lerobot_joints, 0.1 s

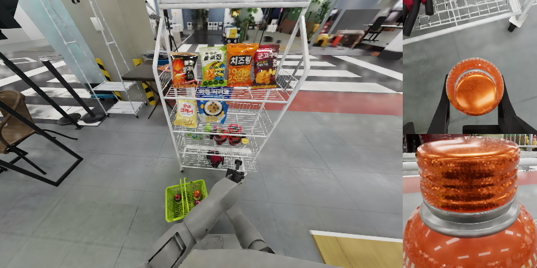R joints -1 1 15 43 6 51 -40, 532 -191 -558, 93 -34 11, -35 -94 0, 65. L joints 11 2 -50 -84 47 47 -46, 499 -167 -434, 51 -19 -84, -34 -94 0, 61. Torso joints -555. Base. Camera 159 61 346, 68 0 -73, 0 -100 0
{"right_j1.pos": -0.9, "right_j2.pos": 0.5, "right_j3.pos": 15.3, "right_j4.pos": 43.2, "right_j5.pos": 6.0, "right_j6.pos": 51.0, "right_j7.pos": -40.1, "right_grip.pos": 72, "left_j1.pos": 11.5, "left_j2.pos": 2.3, "left_j3.pos": -49.9, "left_j4.pos": -84.5, "left_j5.pos": 47.1, "left_j6.pos": 47.1, "left_j7.pos": -45.8, "left_grip.pos": 68, "t1.pos": -554.8, "forward.pos": 0.0, "left.pos": 0.0, "turn_left.pos": 0.0}

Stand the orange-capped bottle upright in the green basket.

{"right_j1.pos": -1.3, "right_j2.pos": 0.5, "right_j3.pos": 15.4, "right_j4.pos": 42.9, "right_j5.pos": 6.2, "right_j6.pos": 51.5, "right_j7.pos": -40.1, "right_grip.pos": 27, "left_j1.pos": 12.0, "left_j2.pos": 2.2, "left_j3.pos": -52.0, "left_j4.pos": -84.2, "left_j5.pos": 49.0, "left_j6.pos": 45.9, "left_j7.pos": -47.0, "left_grip.pos": 69, "t1.pos": -554.8, "forward.pos": 0.0, "left.pos": 0.0, "turn_left.pos": 0.0}
